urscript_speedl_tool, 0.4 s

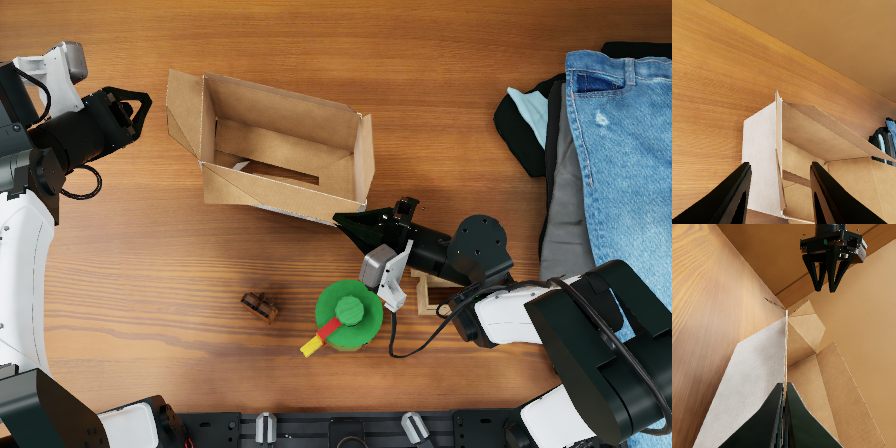R 24 709 247, -94 4 35, 17 -82 55, 3. L -241 641 374, 39 56 73, 81 -59 1, 36. Camera 866, 2 95 32, 100 -2 0

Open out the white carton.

speedl(in_tool([0.001, -0.001, 0.000, -0.01, -0.01, 0.00]), a=5) # right
rq_move(255) # right
speedl(in_tool([-0.019, -0.021, 0.038, 0.00, 0.00, 0.00]), a=5) # left
rq_move(154) # left
